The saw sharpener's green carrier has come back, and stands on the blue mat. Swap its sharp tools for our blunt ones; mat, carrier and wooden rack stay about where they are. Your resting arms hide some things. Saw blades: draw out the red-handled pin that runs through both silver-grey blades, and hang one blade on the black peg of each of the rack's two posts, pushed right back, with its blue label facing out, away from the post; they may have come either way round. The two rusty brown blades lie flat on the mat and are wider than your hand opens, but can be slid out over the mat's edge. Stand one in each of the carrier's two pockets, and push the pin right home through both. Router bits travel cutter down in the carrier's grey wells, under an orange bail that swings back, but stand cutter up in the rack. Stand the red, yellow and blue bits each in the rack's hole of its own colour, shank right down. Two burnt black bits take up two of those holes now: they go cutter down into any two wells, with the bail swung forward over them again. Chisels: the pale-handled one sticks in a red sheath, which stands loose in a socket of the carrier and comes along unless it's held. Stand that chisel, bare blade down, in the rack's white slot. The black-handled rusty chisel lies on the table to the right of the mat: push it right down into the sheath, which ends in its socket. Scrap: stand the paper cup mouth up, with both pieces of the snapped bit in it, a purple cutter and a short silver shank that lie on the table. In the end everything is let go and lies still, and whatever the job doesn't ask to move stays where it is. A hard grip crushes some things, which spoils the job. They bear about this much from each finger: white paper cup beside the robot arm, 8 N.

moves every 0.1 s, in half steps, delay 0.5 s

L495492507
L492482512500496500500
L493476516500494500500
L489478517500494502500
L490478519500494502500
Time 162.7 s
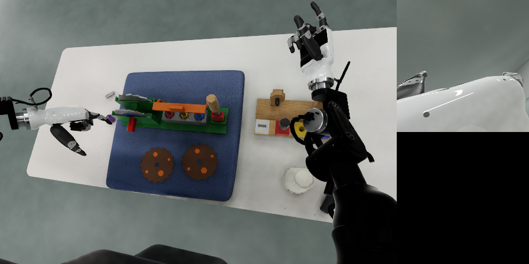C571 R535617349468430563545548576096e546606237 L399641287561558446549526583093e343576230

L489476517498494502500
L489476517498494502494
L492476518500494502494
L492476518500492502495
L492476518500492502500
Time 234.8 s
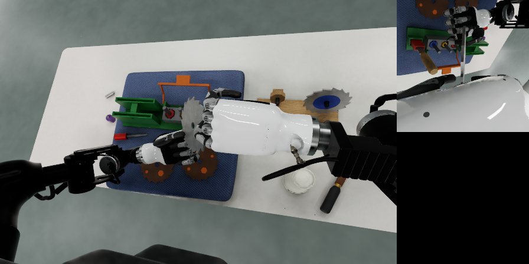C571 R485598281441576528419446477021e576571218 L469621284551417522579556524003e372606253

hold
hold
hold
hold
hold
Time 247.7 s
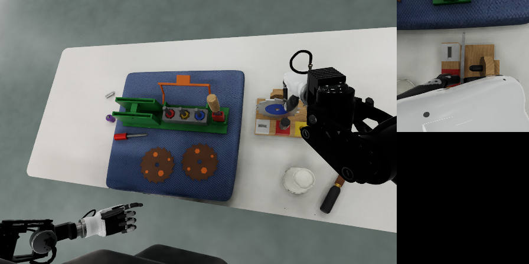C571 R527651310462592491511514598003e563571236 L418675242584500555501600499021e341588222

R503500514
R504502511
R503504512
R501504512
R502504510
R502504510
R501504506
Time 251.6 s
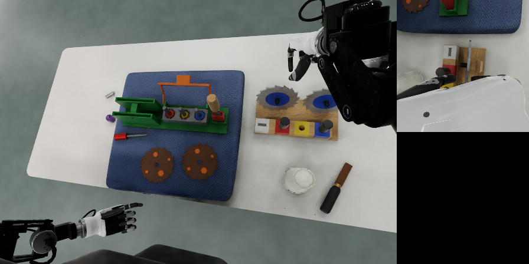C571 R529633321461589478503525597020e553564243 L418675242584500555501600499021e341588222

R448466478505490503500
R442472476505490505500
R439478474505488505500
R439484474503488505500
R439490472503490505495
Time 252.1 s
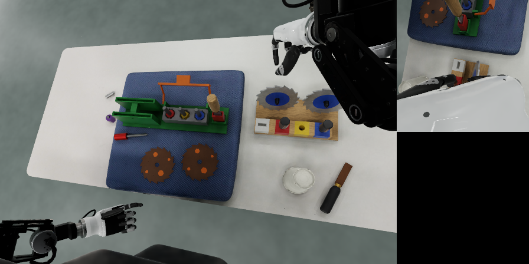C571 R518620317460589477492522597021e553555241 L418675242584500555501600499021e341588222

R437494473503492505495
R434500471503490505500
R434504471503490505500
R436508469503490505500e487492505
R436510469503490505500e485494507
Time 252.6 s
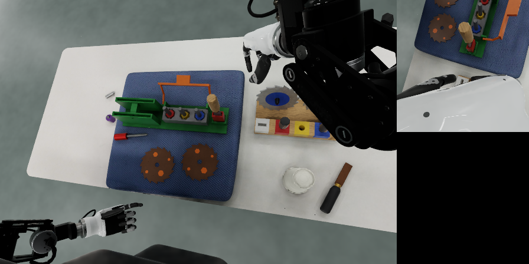C571 R503615311459588476482518597020e553552240 L418675242584500555501600499022e341588222

R438514468503490503495
R438518468503490503495
R438522468501492506500
R440526468501492506500
R440528468501492506500
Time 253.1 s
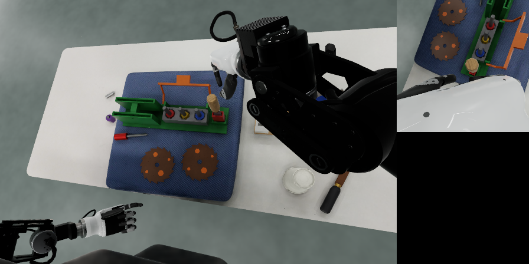C571 R485616304456587476474513596017e551551241 L418675242584500555501600499022e341588222

R442530467501490506500
R444532469501490506500
R444534469501492506500e469508517
R444538469501492504500e465506516
R446538469503492503500
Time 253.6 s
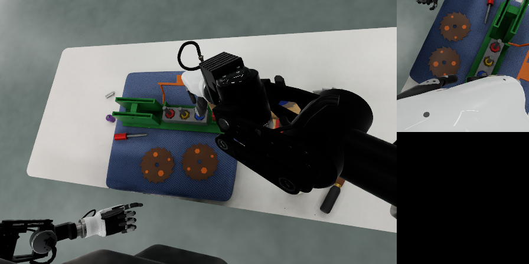C571 R472620298454586476468509594012e547553244 L418675242584500555501600499022e341588222

R449540470503492505491
R452546467501492506491
R452548469499492506500
R454550469499492506500e462526514
R458552474501492506500e462528512
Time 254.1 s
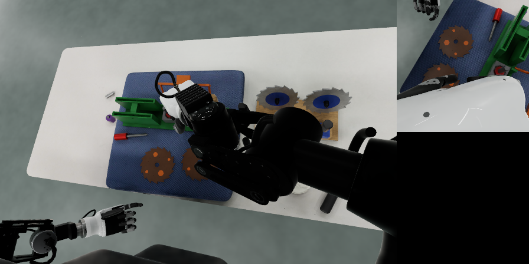C571 R457628291451584476461504592012e540557248 L418675242584500555501600499022e341588222

R460552474501492506500
R460554476501494506500
R462558475501494506500
R466560475501492506500
R471558478499492506500
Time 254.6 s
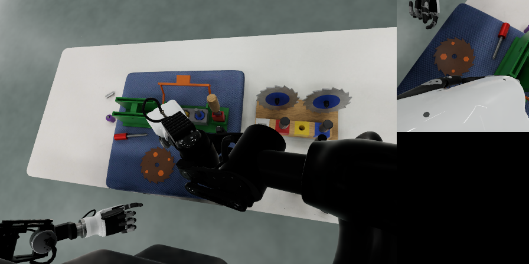C571 R445640285448582475455499589000e532565252 L418675242584500555501600499022e341588222

R483538485499496504500
R488532490499498504500
R488534492501496504500
R490536490501496504500e500546492
R492528490e504544491
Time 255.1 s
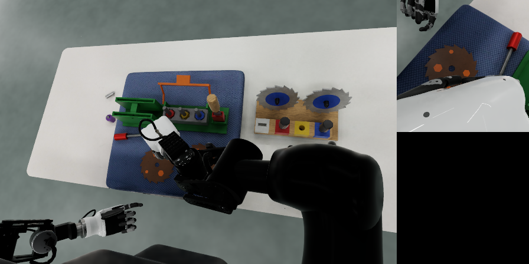C571 R435653280445579473450494586000e525575253 L418675242584500555501600499022e341588222

R494522493
R495518495498500502500
R495516497
R497516497500498502500
R497514497e507526492
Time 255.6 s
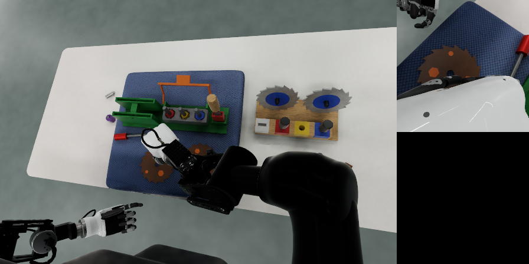C571 R432662277443578472447491584000e522584253 L418675242584500555501600499022e341588222

R497514495e508528490
R497512497498500502500
R500506500
hold
hold
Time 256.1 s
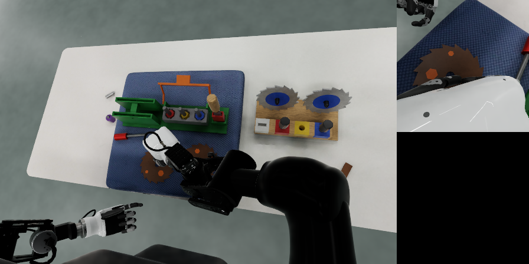C571 R431666277442577472446490584000e522590251 L418675242584500555501600499022e341588222

hold
R502516500
R502530498
R499528496
R499516496
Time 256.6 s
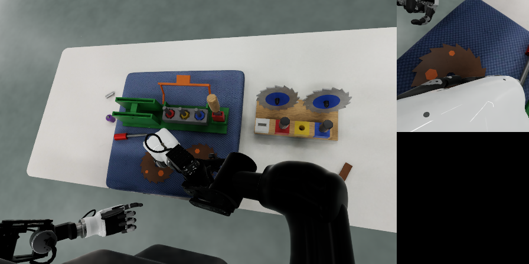C571 R430668276442576471446490583000e523593250 L418675242584500555501600499022e341588222

R500512498e506522490
R500512498e506524489
R501508494
R503506487
R501506475
R501506465
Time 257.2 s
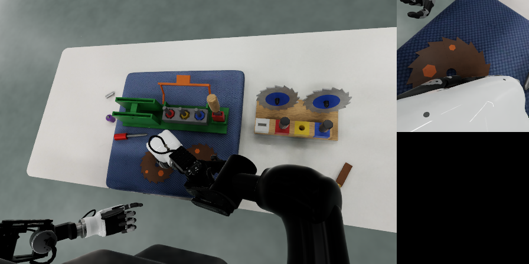C571 R431673276442576472445489583000e522596249 L418675242584500555501600499022e341588222

R501506459e512518491
R501508459e514520489
R501508459
R501508459
R503508458
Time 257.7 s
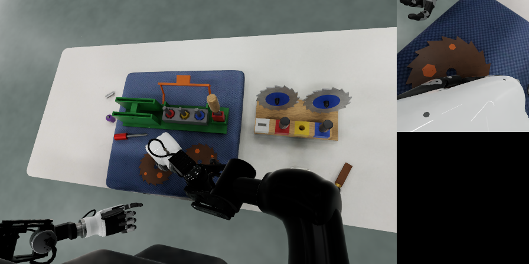C571 R430673274441576472446488583000e523599248 L418675242584500555501600499022e341588222

R503508458
R503508467e510520488
R503508477e510520488
R505482487
R505458493
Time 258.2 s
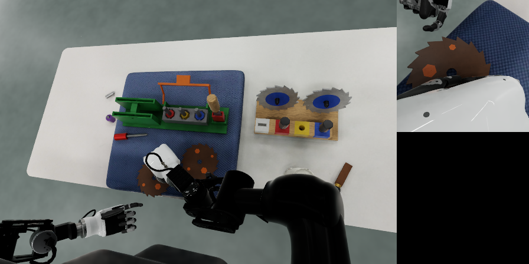C571 R429673265441576472446488583000e524602246 L418675242584500555501600499022e341588222

R516448515500494500500
R531456528502488502500
R547470539504490499500
R555480535502490500500
R557488537502492500500e552478493
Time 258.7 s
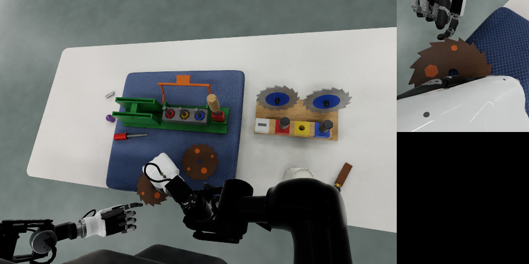C571 R429670259442576471446490583000e528603245 L418675242584500555501600499022e341588222

R559492538502494498500
R561496536500494498500
R561498536500494500500
R563504536500494500500
R562508532502494498500
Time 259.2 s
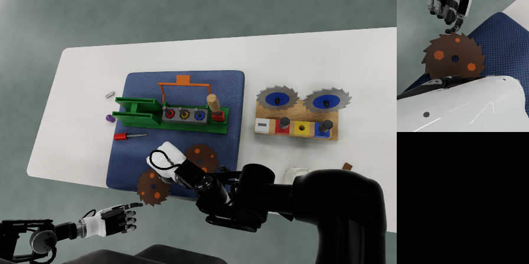C571 R438663265445576466437489577000e536595247 L418675242584500555501600499022e341588222

R540506522
R532508518500498498500
R532510514500494500500
R536510517
R527508511500498498500
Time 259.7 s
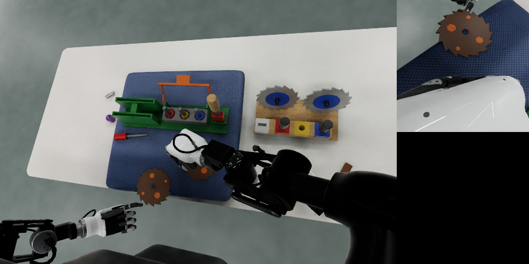C571 R452663272447576462432489572000e546591245 L418675242584500555501600499022e341588222

R520510508498496498500
R516510507
R513510505
R513510501500498500500
R513510501500496500500
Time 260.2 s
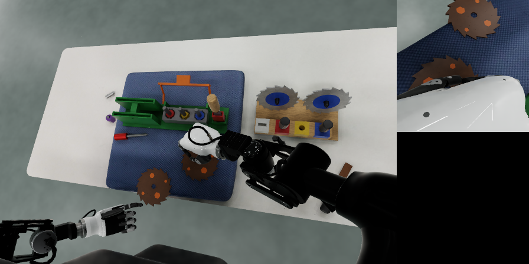C571 R460664276449576460429489570000e549589244 L418675242584500555501600499022e341588222

R513510503
R509508504
R504504501
hold
hold
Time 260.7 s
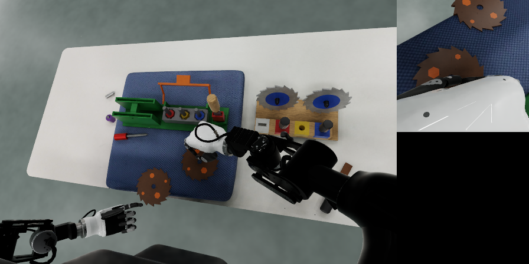C571 R464667277450576458427489568000e549590243 L418675242584500555501600499022e341588222

hold
L505500503
L510500506502500500500
L512500508
L512498508503500497500
L510498508
L508500507502502500500
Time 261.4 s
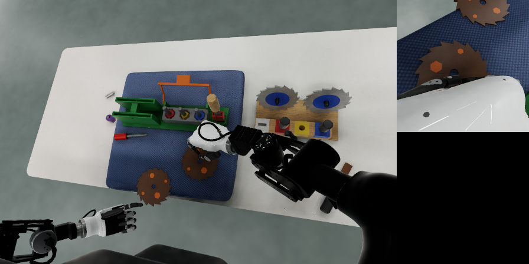C571 R465668278451576458427490567000e549590243 L418675242584500555501600499022e341588223

L508502507
L508502507
L508500507
L508500507
L508498507
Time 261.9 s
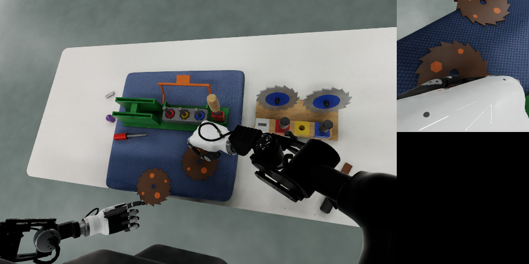C571 R465668278451576458427490567000e549590243 L421675243584498555502600501022e342590223

L507498505
L507498505
L509498504
L509498504
L509498504
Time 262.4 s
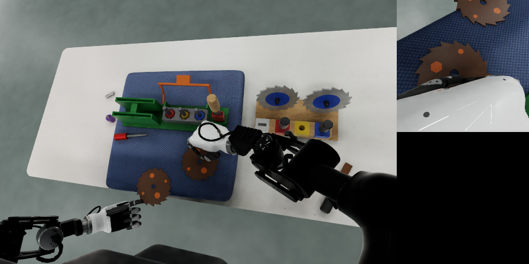C571 R465668278451576458427490567000e549590243 L422675244584498554501600501022e342591224

L507498505
L505498503502500500476
L502498502502500500476
hold
hold
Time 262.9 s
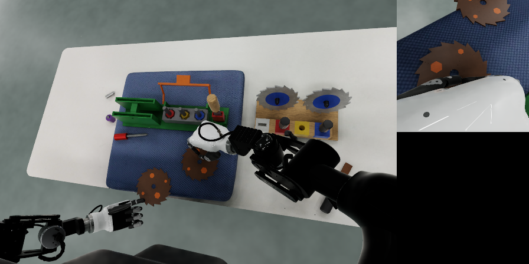C571 R465668278451576458427490567000e549590243 L424675245584498554501600501022e342591224

hold
hold
L502490502
L502480502
L498476502
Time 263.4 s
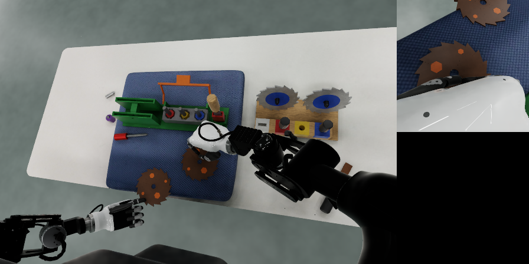C571 R465668278451576458427490567000e549590243 L424675246584498554502600502003e343591224

L497476503
L497476503
L497476503
L496476501
L496476501
L487480497503504505500
L479484490508510510500
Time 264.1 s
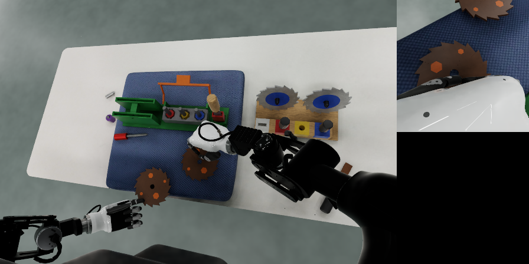C571 R465668278451576458427490567000e549590243 L425670245584497554502600502003e342588224

L475488489511512512500
L475488489511512512500
L476486491511512514500
L476484493511512514500
L475482497511512514500
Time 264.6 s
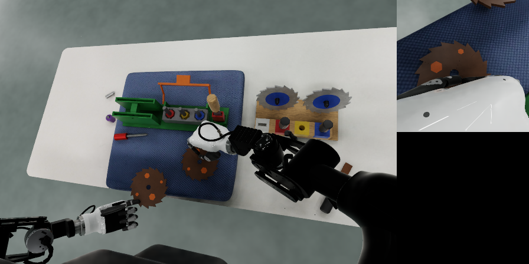C571 R465668278451576458427490567000e549590243 L424664245585498552500600504003e340582222

L473482500511512514500
L474480504511514514500
L477480505511514514500
L477478509513512514500
L477478509513512514500
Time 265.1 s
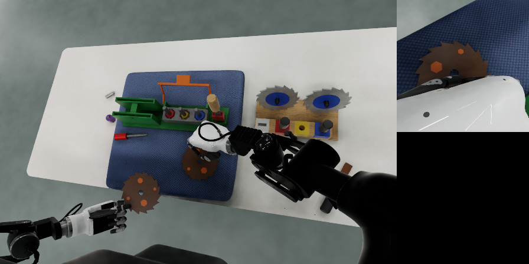C571 R465668278451576458427490567000e549590243 L419660242591503541491598515003e339573219

L478480511511512514500
L478480513511512514500
L481478514511512512500
L483478514511512512500
L483480516511512512500
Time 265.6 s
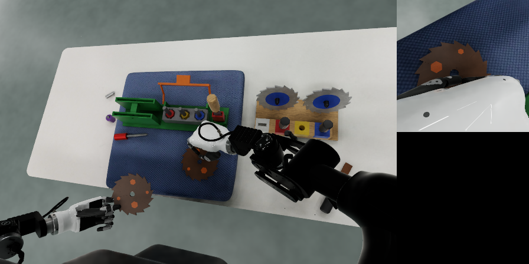C571 R465668278451576458427490567000e549590243 L414655242595510530482595527003e340563214

L483480518511512512500
L485480517511512512500
L485480517510512510500
L486482519510510510500
L484484522510510510500
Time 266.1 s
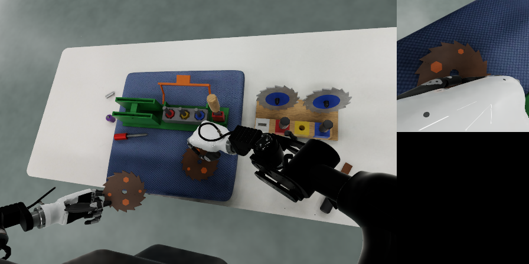C571 R465668278451576458427490567000e549590243 L410650245596518519476589538003e341556209

L488482521508510510500
L486482521508510510500
L488482521510510510500
L489484523510510510500
L489484525508510510500
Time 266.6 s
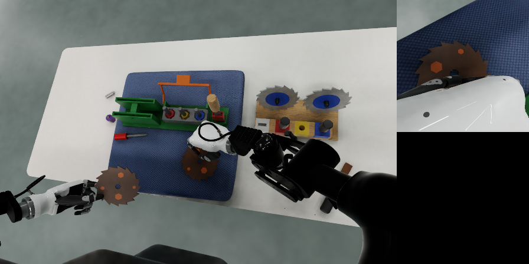C571 R465668278451576458427490567000e549590243 L407645250596526511473583549003e343552205

L489486525508510510500
L491486524508510510500
L491486524508508509500
L493486524508508509500
L493486526508510509500
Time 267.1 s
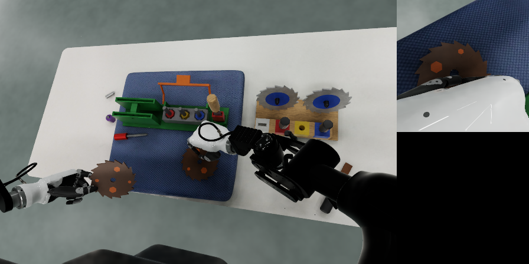C571 R465668278451576458427490567000e549590243 L404640255594533503471576558003e343551203

L495486526510510508500
L495488524508510509500
L495488524508510509500
L496488528508510509500
L496486528508510509500
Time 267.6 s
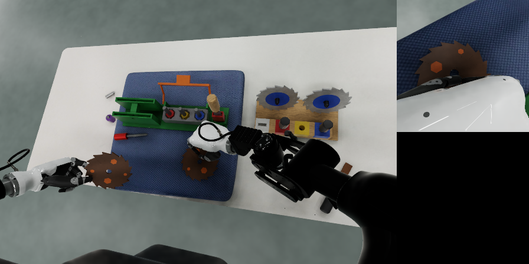C571 R465668278451576458427490567000e549590243 L402637261591542498470569566003e343552203

L497488525508508507500
L498488527508508507500
L498488527508510509500
L498490529508510509500
L500490527508508507500
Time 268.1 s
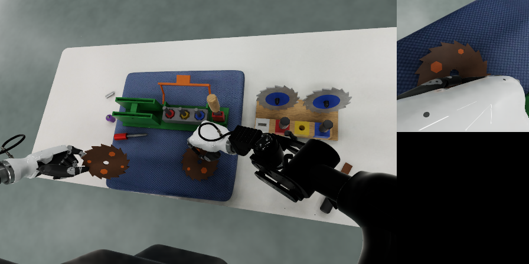C571 R465668278451576458427490567000e549590243 L401633267587549493471561574003e342555205

L500490527508508507500
L500490527508510509500
L500490529508510509500
L500490527508510507500
L502492528508510507500
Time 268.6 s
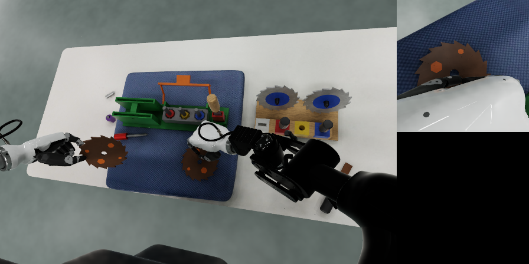C571 R465668278451576458427490567000e549590243 L401630275582556490474553581003e341558209

L502492528508508509500
L504492530508508509500
L502492528508510507500
L504492528508510507500
L504492530508508507500
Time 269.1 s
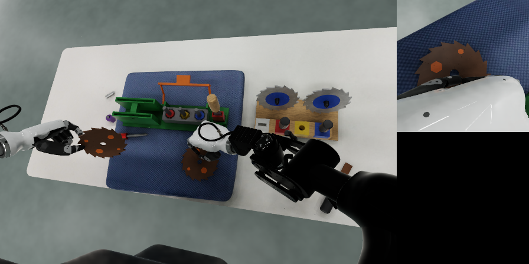C571 R465668278451576458427490567000e549590243 L400628280577563487477546586003e340562213

L505490532508510509500
L505484534510510508500
L510480537511510506500
L507488533510510506500
L506496529508510509500
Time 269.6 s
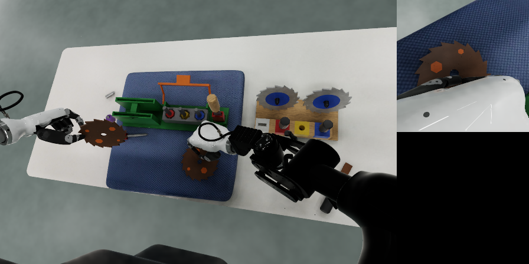C571 R465668278451576458427490567000e549590243 L401627287571569485481539590003e340565219

L506496527508508507500
L508496527508508507500
L506498529508510509500
L508498529508510509500
L510498527508510507500e511488524
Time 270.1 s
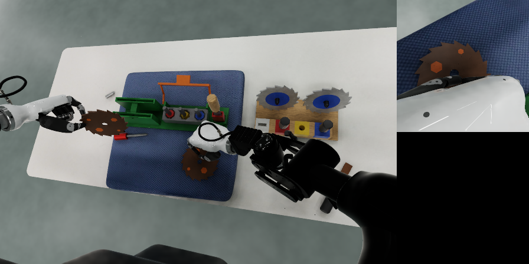C571 R465668278451576458427490567000e549590243 L401626295564575484487531594002e342566226

L510498527508510507500e513486524
L513480540513510505500
L511494532510510506500
L509502525506508509500
L509502525506508509500
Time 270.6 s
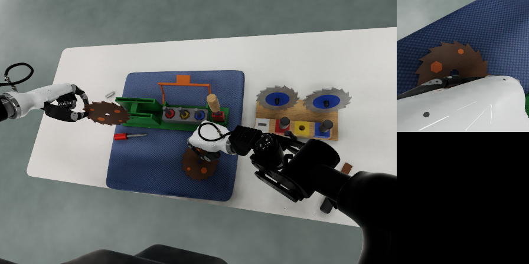C571 R465668278451576458427490567000e549590243 L402627301557581484492525597002e344568232

L509504525506510507500
L511504522505508505500e514488519
L509504521506506507500e514484517
L512488526509508504500
L508496519505506503500
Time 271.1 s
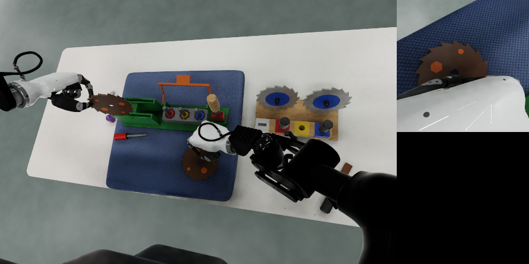C571 R465668278451576458427490567000e549590243 L405625308550586486499516599002e347567237

L505504513503504505500
L505504513505504505500
L505504513505504503500
L504504511503504503500
L504504509e510488508
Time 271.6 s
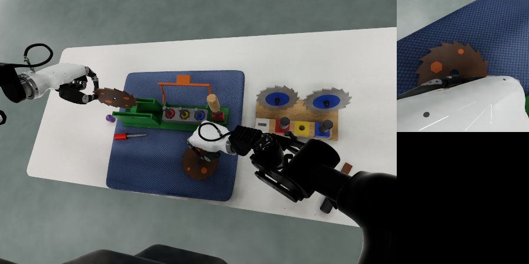C571 R465668278451576458427490567000e549590243 L407626314544589487505512599002e350565242

L504504509500502502500e508486509
L507490515506504501500
L504498509
L502502508503502503500
L499502506
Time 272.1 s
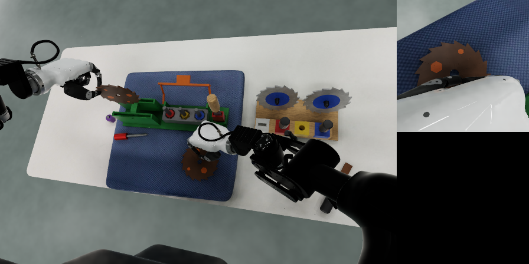C571 R465668278451576458427490567000e549590243 L408629316539591487509510599002e352566244

L501502506
L500502508500502502500
L502502508
L501504506502502502500
L501504506503502503500
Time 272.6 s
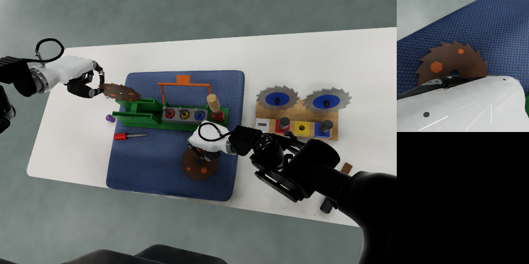C571 R465668278451576458427490567000e549590243 L409628318538592489511507599002e353564246

L503504505e508488507
L504504507503502503500e510488506
L504490511
L503496503
hold
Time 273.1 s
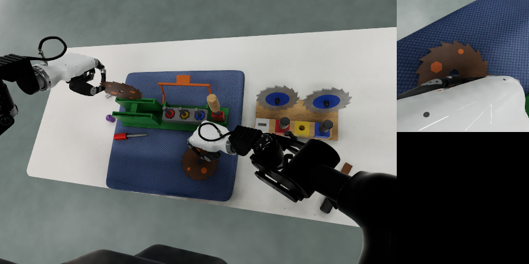C571 R465668278451576458427490567000e549590243 L410628320536593490513505599002e354564247

hold
hold
hold
L498504500
L498508498502502500500
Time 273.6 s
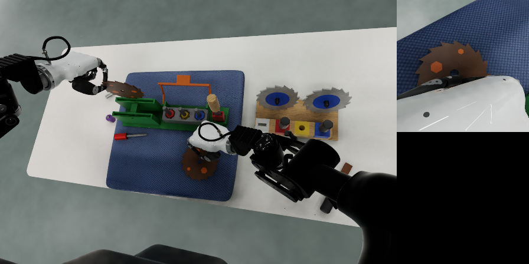C571 R465668278451576458427490567000e549590243 L410629321535593491514504599002e355563248

L498510498
L497510497
L498506498
L498508498
L498508498
L498510498
L498506500
L500506498
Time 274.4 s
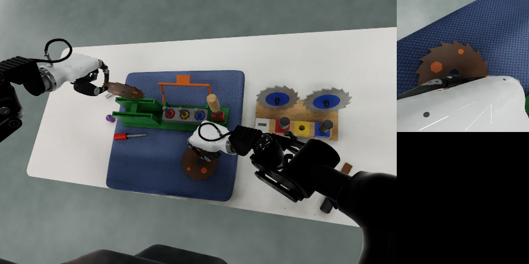C571 R465668278451576458427490567000e549590243 L410630321535593492515503599002e355564247

L500508500
L500510500
L498508498
L498510498
L500508500
